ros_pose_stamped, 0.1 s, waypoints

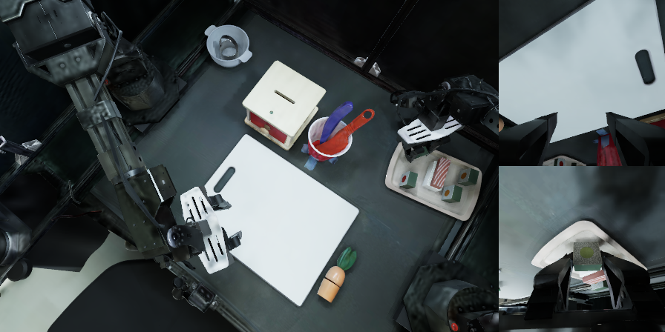R 280 -238 26, -20 -31 -93, 83 -56 1, 37. L -134 40 120, 34 -18 -92, 49 87 1, 51. Camera -126 -11 703, 18 15 -97, 59 -80 -2
right_pose: {position: {x: 0.2800, y: -0.2379, z: 0.0258}, orientation: {x: 0.867, y: 0.461, z: -0.163, w: 0.091}}
right_gripper: {position: 0.0367}
left_pose: {position: {x: -0.1341, y: 0.0403, z: 0.1199}, orientation: {x: 0.252, y: 0.948, z: -0.045, w: 0.191}}
left_gripper: {position: 0.0507}

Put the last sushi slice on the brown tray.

right_pose: {position: {x: 0.2751, y: -0.2411, z: 0.0209}, orientation: {x: 0.867, y: 0.458, z: -0.176, w: 0.091}}
right_gripper: {position: 0.0502}
left_pose: {position: {x: -0.1337, y: 0.0395, z: 0.1195}, orientation: {x: 0.251, y: 0.948, z: -0.044, w: 0.191}}
left_gripper: {position: 0.0524}
